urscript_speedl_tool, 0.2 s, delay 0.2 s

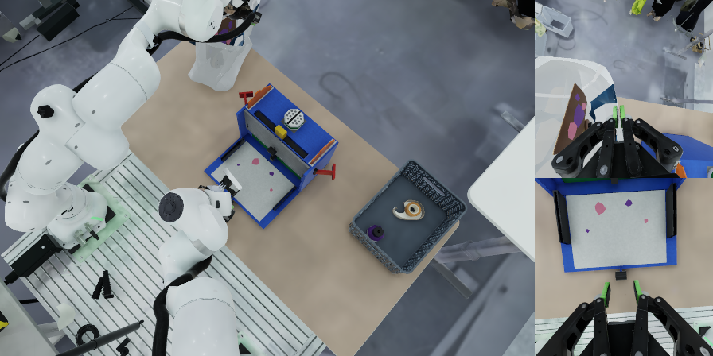R -136 1119 255, 26 93 27, 72 0 -69, 44. L -48 949 816, 37 86 35, 85 -16 -51, 5. Camera 1183, 0 96 29, 100 0 0

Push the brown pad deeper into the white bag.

speedl(in_tool([0.000, 0.000, 0.000, 0.00, 0.00, 0.00]), a=5) # right
rq_move(113) # right
speedl(in_tool([0.017, 0.003, -0.039, 0.00, 0.00, 0.00]), a=5) # left
rq_move(255) # left
